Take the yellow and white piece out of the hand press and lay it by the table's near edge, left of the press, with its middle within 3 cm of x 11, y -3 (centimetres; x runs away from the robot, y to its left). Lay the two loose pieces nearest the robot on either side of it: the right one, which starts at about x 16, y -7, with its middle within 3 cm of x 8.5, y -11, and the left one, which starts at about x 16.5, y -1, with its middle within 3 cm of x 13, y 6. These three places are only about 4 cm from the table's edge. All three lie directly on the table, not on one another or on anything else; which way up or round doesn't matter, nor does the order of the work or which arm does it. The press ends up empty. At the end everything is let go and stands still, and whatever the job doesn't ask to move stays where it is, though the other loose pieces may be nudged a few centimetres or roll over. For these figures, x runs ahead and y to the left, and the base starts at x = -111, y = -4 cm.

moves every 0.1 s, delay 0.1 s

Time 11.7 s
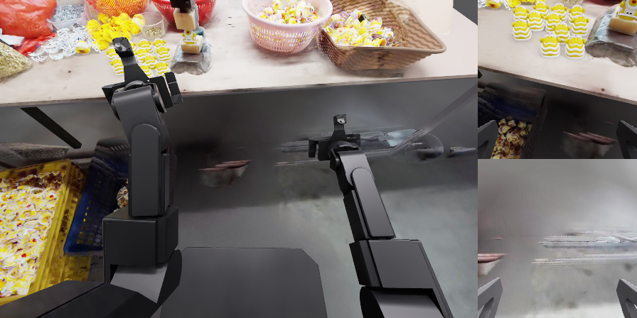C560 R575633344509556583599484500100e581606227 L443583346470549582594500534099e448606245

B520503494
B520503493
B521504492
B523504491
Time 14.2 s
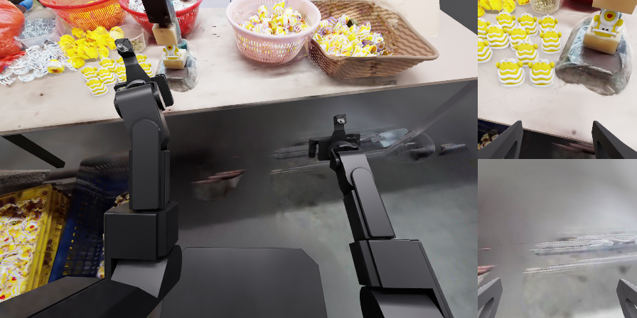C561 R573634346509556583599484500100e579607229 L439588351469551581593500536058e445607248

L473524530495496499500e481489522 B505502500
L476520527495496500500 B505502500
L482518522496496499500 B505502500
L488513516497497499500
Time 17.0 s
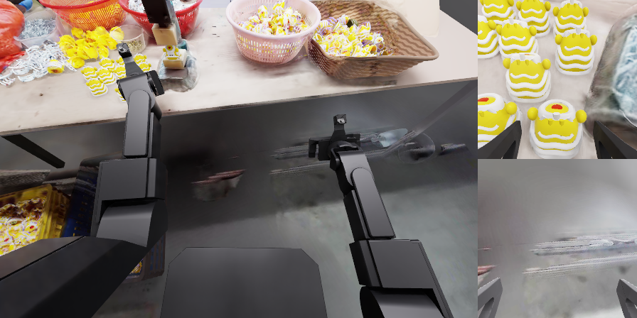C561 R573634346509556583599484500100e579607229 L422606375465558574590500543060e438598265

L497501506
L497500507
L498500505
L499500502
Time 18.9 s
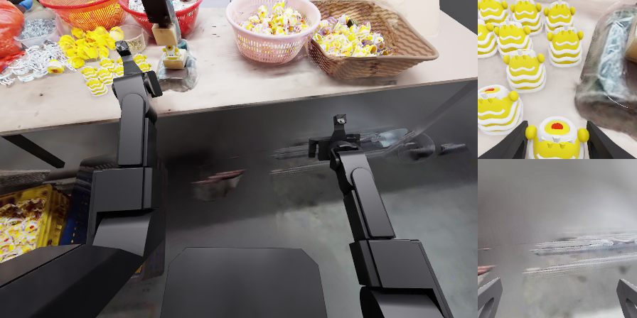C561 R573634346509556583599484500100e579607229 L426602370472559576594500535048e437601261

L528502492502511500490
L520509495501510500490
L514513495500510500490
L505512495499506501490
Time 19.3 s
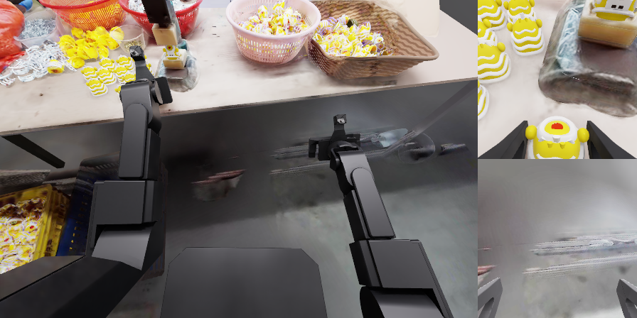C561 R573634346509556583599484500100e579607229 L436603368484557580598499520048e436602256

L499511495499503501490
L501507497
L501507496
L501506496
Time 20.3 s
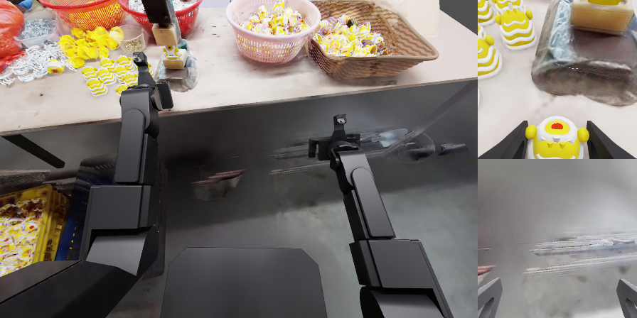C561 R573634346509556583599484500100e579607229 L436606367487557581599500516048e434603254

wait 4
L501501499500500500514
L501501499500500500513
L501501499500500500511
L500496502
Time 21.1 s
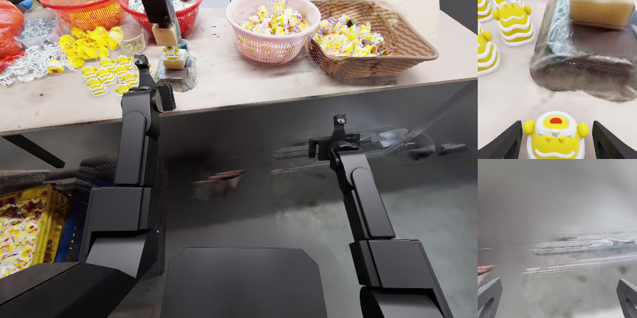C561 R573634346509556583599484500100e579607229 L437607366487558581599500515058e434603253

L499494503
L499494503
L499495502
L500493496501500500515
L501491490500500500515
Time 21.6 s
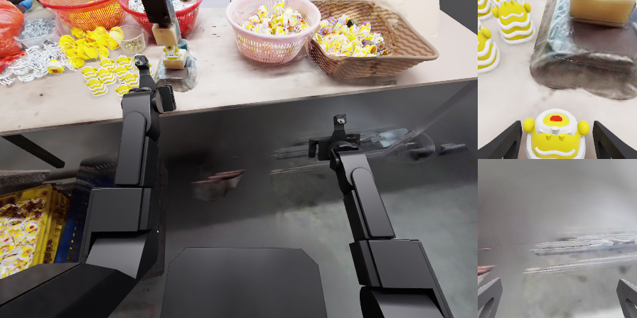C561 R573634346509556583599484500100e579607229 L437607366487558581599500515062e434603253

L498486479501500500508
L494487468
L475487469501496501500
L457484476501493501500
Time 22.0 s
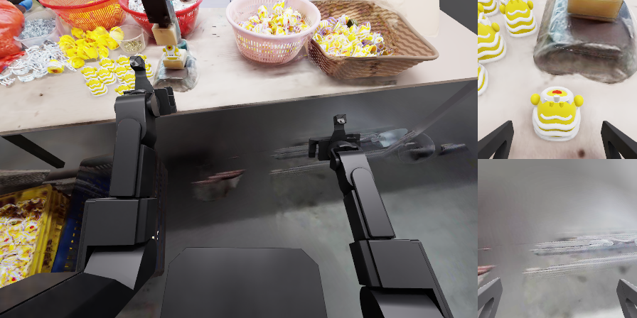C561 R573634346509556583599484500100e579607229 L436604358488559580599500515073e433605248

L448483490502491501500
L449488498502490501500
L461495506500490500500
L469496512500491500500
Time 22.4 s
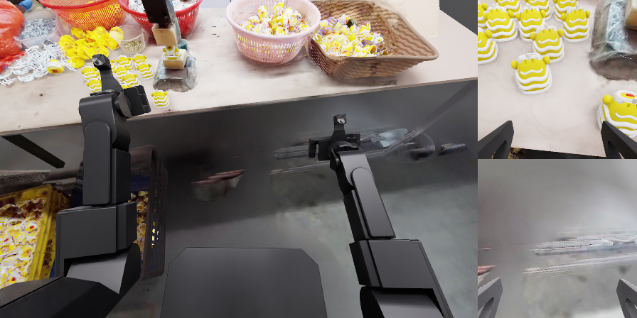C561 R572634346509556583599484500100e579607229 L419600354479558579596500526073e427604245

L481494515501492501500
L486495512500492501500
L495498507500496500500
L498497504
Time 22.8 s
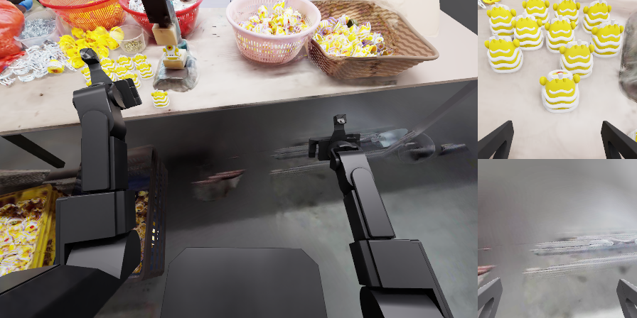C561 R573634346509556583599484500100e579607229 L411599358470558576593500536073e427602250

hold
hold
L500498501
L500498501
L501498502
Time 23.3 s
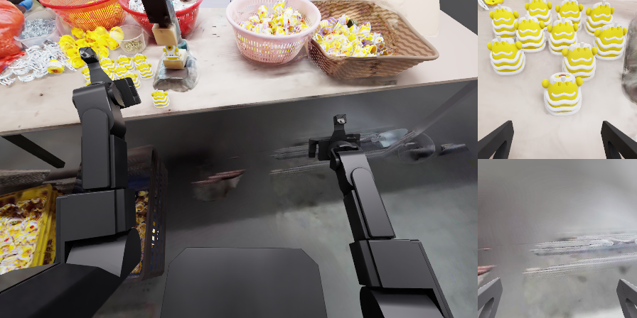C561 R573634346509556583599484500100e579607229 L411599358469558576593501537073e427602251

L502499501
L502499501
hold
hold
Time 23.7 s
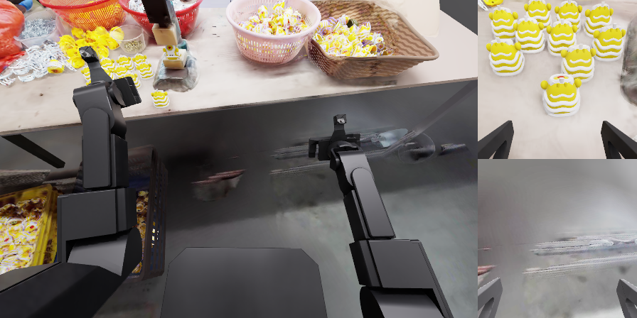C561 R573634346509556583599484500100e579607229 L411598359470557576593500537073e427602251

hold
L499508505
L497516511
L496521516498499499500
L495518517
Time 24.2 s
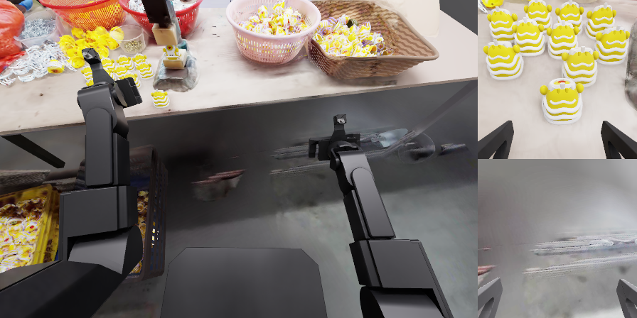C561 R573634346509556583599484500100e579607229 L410601362468556577593501538073e427602252

L495512516
L496509510
L496507508
L496504508
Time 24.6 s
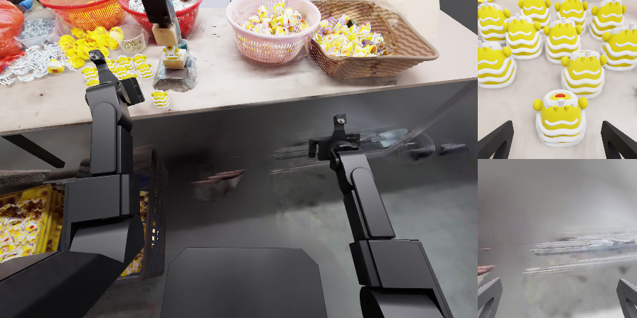C561 R573634346509556583599484500100e579607229 L408605367468557576592501538073e428600257

L495501508
L495501507
L494502506
L494501506
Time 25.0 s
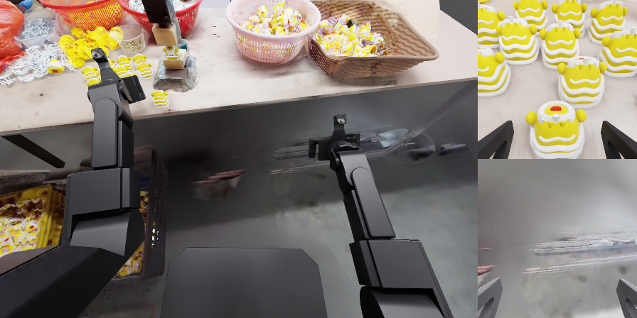C561 R573634346509556583599484500100e579607229 L408606370468557576592501538073e428599259

L494501506
L495500505
L496500502
L496500500
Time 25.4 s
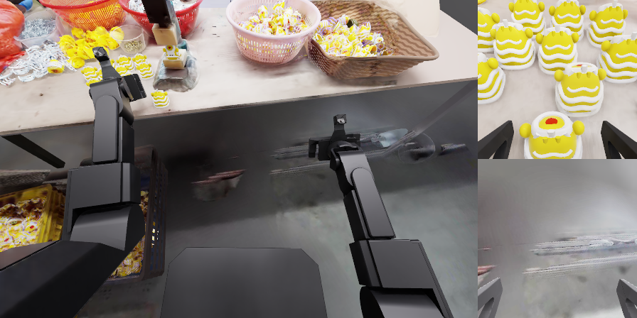C561 R573634346509556583599484500100e579607229 L408607373469558575592500538073e428598261

L496499499
L496499499
L495499499
L495499499
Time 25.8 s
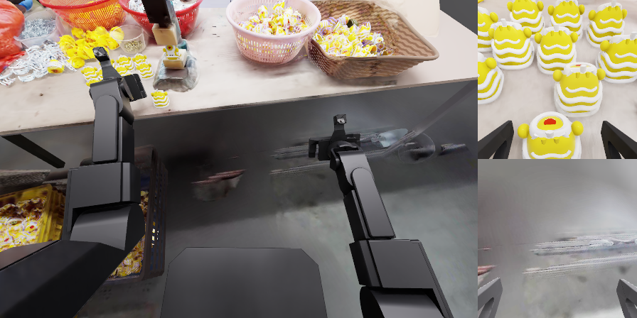C561 R573634346509556583599484500100e579607229 L408607373469558576593500538073e428598261

L496499499
hold
hold
hold
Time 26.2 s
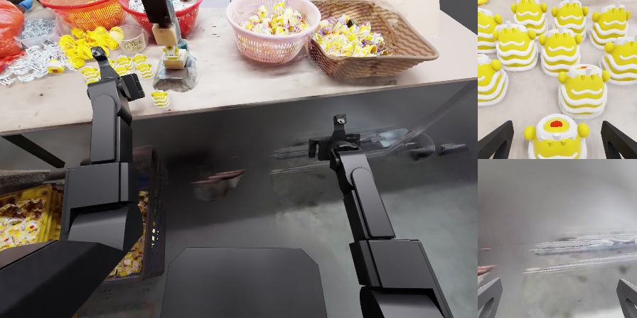C561 R573634346509556583599484500100e579607229 L407606373469558576592500538073e427598261

L500500499500499500460
L500500500500499500460
L501500500500500500465
L501500500500500500477
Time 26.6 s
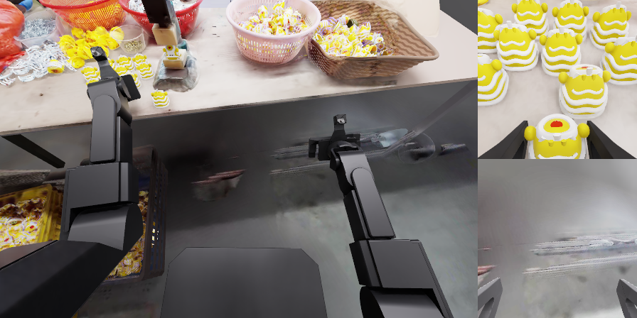C561 R573634346509556583599484500100e579607229 L407606373469558575592500538048e427598261

L500501500500500500477
L500500500500500500477
L500495497
L500490494
L492486487500503500490
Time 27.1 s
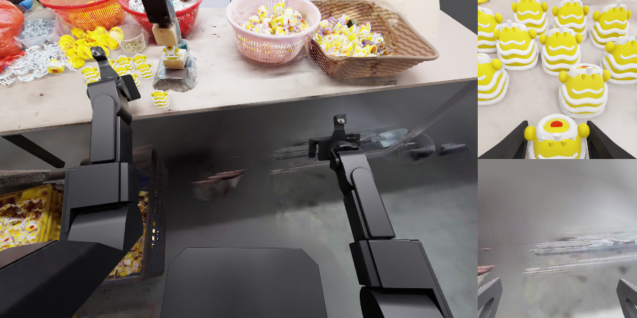C561 R573634346509556583599484500100e579607229 L407606372469558575592500538047e426598261

L483483481501505501490
L471490474501506502490
L471497474501507501490
L475503477500507502490
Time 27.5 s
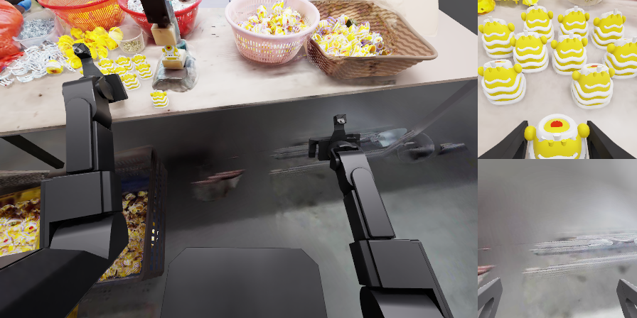C561 R573634346509556583599484500100e579607229 L401602366476558578595499530047e420597255

L479506481500508501490
L486510487500508501490
L488513489499506501490
L494515493499504500490
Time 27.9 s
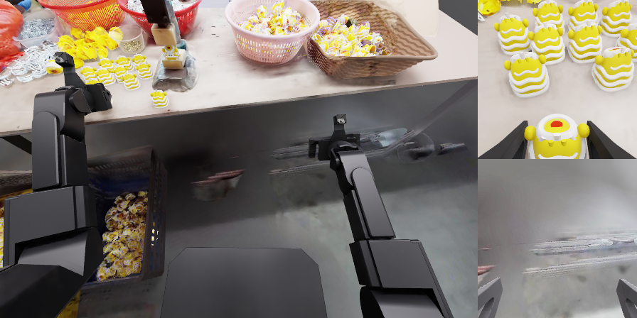C561 R573634346509556583599484500100e579607229 L395603361485556581598500518047e411596247

L496514494498502500490
L498510495
L498505496
L498504497
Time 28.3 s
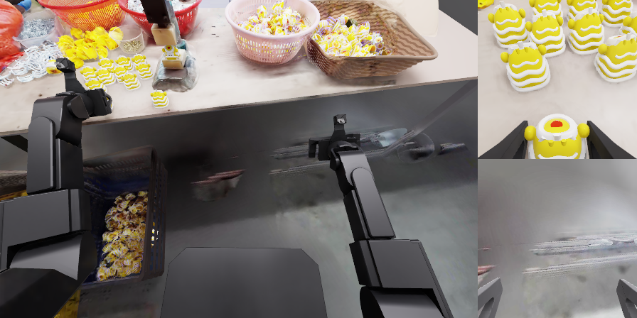C561 R573634346509556583599484500100e579607229 L394606360488557581599500515047e410596246

L499503497
L499503497
L499503497
L499503497
L500502498
hold
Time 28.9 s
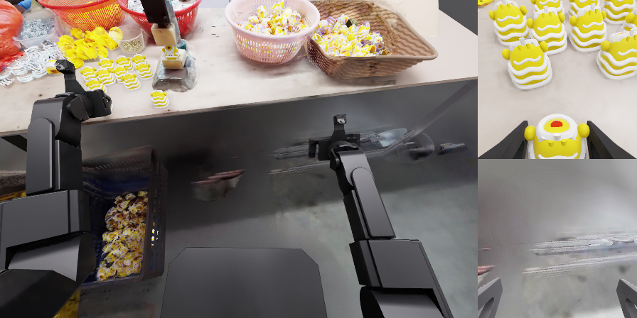C561 R573634346509556583599484500100e579607229 L394606360487557581599500515047e409596245

hold
L500501499500500500514
L500501499500500500513
L501501499500500500511
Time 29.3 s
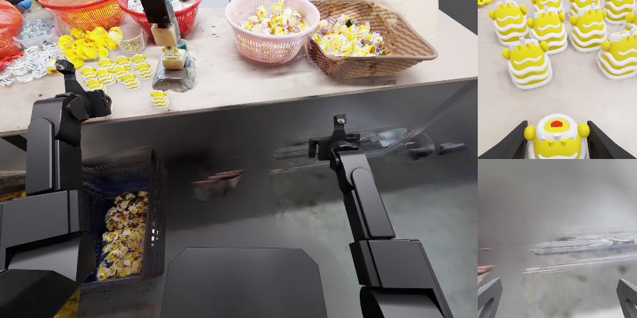C561 R573634346509556583599484500100e579607229 L394607360487558581599500515053e409596245

L500498501
L500497501
L500497501
L500497501
L501490501501500500519
